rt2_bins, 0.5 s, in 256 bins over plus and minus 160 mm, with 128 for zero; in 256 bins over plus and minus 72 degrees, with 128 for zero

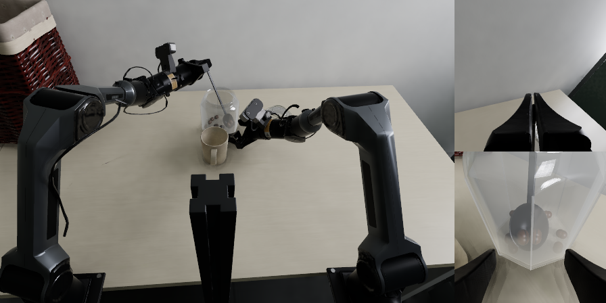R 490 -60 28, 51 72 -48, 82 -58 0, 79. L 568 28 218, 72 -69 -5, -57 -63 53, 3. Camera -154 -5 651, 66 -3 -75, -3 -100 2

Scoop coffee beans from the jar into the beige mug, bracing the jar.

0 128 128 128 128 128 128 50 138 175 130 107 145 148 255
